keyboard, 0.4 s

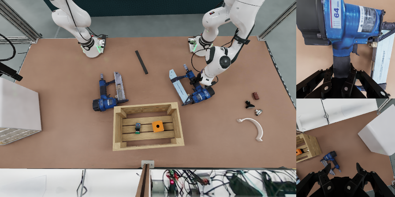R -595 432 258, -4 100 -6, -97 -2 26, 90. L 373 887 466, -13 98 15, -89 -5 -45, 55. Camera 937, -2 94 34, 100 2 0

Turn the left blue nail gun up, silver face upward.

L> d95 r2 w5 i1 e22 x40
